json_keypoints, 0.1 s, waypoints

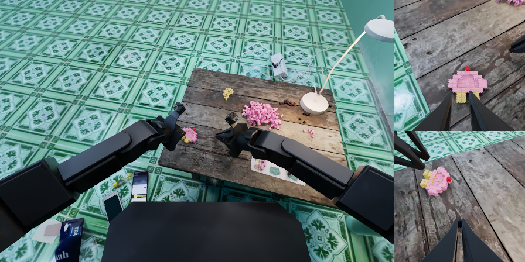R 505 -50 30, 46 69 -56, 81 -59 -6, 5. L 516 82 45, 48 -47 -74, -70 -71 -1, 22. Base. Camera 217 24 570, 50 1 -87, 0 -100 0
{"right": {"points": [450.0, -132.7, 96.9, 495.0, -42.4, 30.6, 515.3, -57.2, 29.2]}, "left": {"points": [457.4, 138.7, 133.4, 500.9, 67.3, 44.8, 530.3, 97.2, 45.0]}, "base": [0.0, 0.0, 0.000]}

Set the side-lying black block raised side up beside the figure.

{"right": {"points": [450.4, -133.1, 94.6, 496.8, -43.8, 28.3, 514.8, -56.8, 27.0]}, "left": {"points": [457.2, 138.2, 133.0, 500.1, 67.1, 43.8, 530.0, 97.5, 44.1]}, "base": [0.0, 0.0, -0.001]}
